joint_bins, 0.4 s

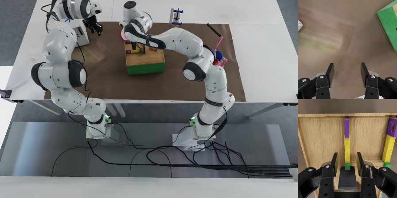R joints 39 30 12 -68 -7 99 -44, 472 127 223, 0 1 -100, 99 12 0, 36. L joints -6 -9 -1 -109 0 102 22, 519 387 301, 0 0 -100, -43 -90 0, 50. Camera -310 20 1193, 36 -1 -93, 1 -100 1

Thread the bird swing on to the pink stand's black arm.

128 128 128 127 128 128 128 104 128 127 128 127 128 129 127 144
